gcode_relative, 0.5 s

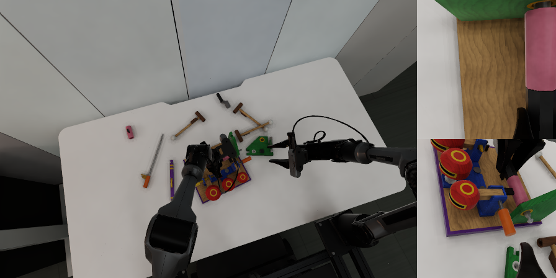R 305 -158 147, 39 72 -57, 90 -16 41, 44. L 360 32 57, 2 -25 -97, -99 -11 1, 22. Camera 197 119 916, 29 -10 -95, -33 -94 0

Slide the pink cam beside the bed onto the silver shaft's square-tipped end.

T2 G91 G1 X-0.3 Y-6.9 Z-0.6 A0.0 B0.0 C0.0 S0.0
